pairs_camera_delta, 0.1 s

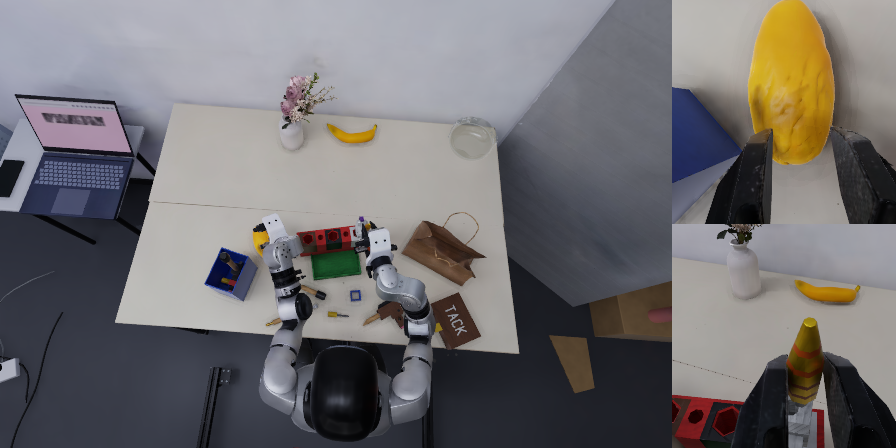R 79 6 927, -24 -78 58, 97 -22 10, 15. L -194 56 1086, -44 0 90, 85 -33 41, 27. Camera 1124, 1 -35 -93

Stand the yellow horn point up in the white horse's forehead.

R: position x=-7 y=+0 z=+2 rotation rx=+0.2 ry=+0.0 rz=+0.3 grip=-15 | L: position x=+0 y=+0 z=+0 grip=+1
